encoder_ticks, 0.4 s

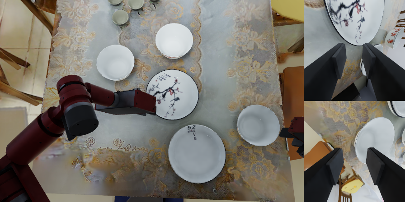R joints 142 -32 38 95 -99 80 -122, 335 -439 112, 16 27 -95, 47 82 32, 38. L joints -117 -116 138 -76 -23 84 -54, 407 -22 94, 0 -56 -83, -4 -83 56, 27. Camera 264 -62 787, 24 4 -97, 3 -100 -3
3666,1688,2480,3124,922,2960,664,38,721,730,3612,1185,1782,3002,1430,27

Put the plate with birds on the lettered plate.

3666,1688,2480,3124,922,2960,664,38,716,759,3544,1225,1811,2933,1387,32
